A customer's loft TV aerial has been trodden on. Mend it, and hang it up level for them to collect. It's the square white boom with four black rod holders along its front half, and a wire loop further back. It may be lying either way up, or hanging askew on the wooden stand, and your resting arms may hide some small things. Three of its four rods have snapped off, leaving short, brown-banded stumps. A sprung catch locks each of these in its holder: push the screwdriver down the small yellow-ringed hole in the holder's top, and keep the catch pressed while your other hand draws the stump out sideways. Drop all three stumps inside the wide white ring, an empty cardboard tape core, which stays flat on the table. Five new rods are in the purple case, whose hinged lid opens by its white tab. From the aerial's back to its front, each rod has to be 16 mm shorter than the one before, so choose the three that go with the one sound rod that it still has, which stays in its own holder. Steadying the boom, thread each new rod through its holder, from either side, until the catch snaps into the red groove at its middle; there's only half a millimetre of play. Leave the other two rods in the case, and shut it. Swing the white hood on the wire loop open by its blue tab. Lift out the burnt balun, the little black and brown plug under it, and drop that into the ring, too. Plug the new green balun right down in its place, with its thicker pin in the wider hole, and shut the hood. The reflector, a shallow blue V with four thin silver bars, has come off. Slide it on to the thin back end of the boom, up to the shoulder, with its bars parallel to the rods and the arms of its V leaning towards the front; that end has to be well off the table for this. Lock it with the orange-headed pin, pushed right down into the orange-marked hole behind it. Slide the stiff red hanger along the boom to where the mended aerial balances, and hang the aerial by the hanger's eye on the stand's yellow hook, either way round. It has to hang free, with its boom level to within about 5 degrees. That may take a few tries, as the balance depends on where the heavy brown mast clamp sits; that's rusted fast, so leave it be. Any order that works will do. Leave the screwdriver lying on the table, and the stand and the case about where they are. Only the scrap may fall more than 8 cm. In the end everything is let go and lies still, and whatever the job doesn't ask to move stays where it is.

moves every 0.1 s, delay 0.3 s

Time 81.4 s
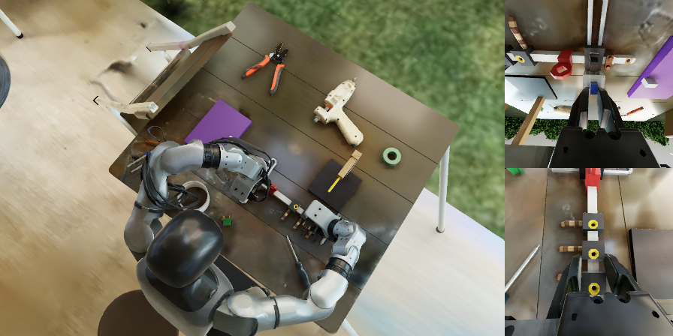C573 R535807305449576540561500579030e534756249 L504790337520594527419501559011e453728323

R497501497 L503509510502499500500
R497501497 L501509508
R497501497 L500509507501500501500
R497501497 L499508505
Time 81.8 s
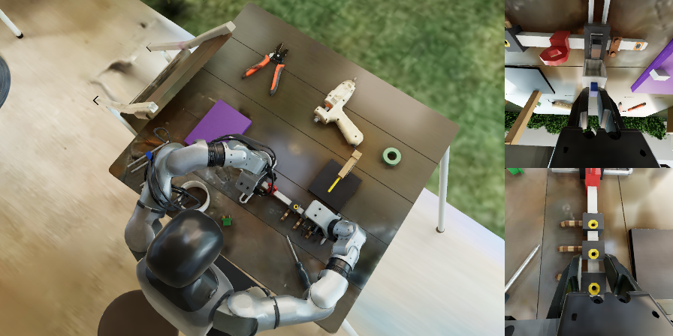C573 R535807305449576540561500579030e534756249 L507791341523593530419501559011e455730323

R497501497 L499508505501500501500
R497501497 L499508505
R497501497 L498508504
R497501497 L497506502
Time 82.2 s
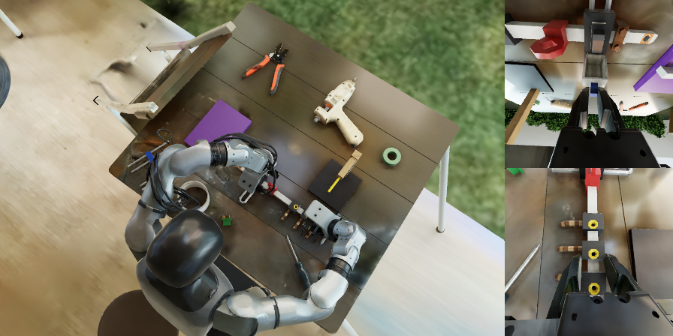C573 R535807305449576540561500579030e534756249 L509792343524592531419502559011e456731323

R497501498 L497505501
R498501498 L497505500
R498501498 L497504500
R498501498 L496504500
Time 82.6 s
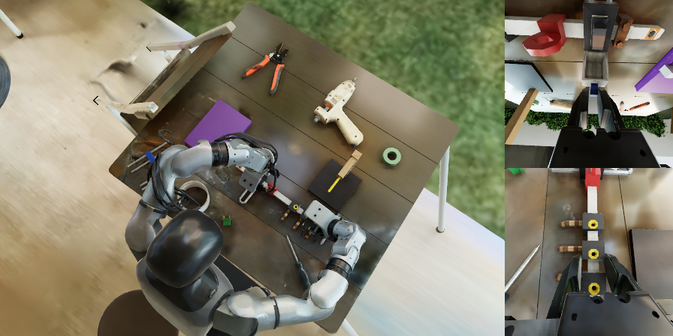C573 R535807305449576539561500579030e534756249 L509793344525592532419502559011e457732323

R497501498 L496504500
R498501498 L497504500
R498501498 L497504500
R498501498 L497504500
R498501498 L497504500
R498501498 L497504500
R498501498 L497504500
R498501498 L497503500
R498501498 L497503500
L498502500
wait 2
